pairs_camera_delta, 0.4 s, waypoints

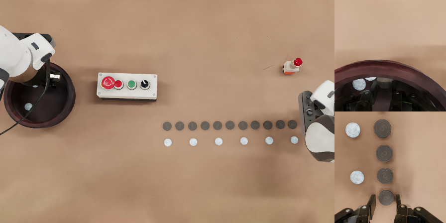R 441 37 891, -2 18 98, -1 -98 18, 38. L -369 -85 883, -2 17 98, 100 2 1, 27. Camera 892, 2 -18 -98

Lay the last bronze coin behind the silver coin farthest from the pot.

R: position x=+0 y=+0 z=+0 rotation rx=+0.0 ry=+0.0 rz=+0.2 | L: position x=-1 y=+15 z=-28 rotation rx=-0.4 ry=-0.4 rz=-0.2 grip=-26
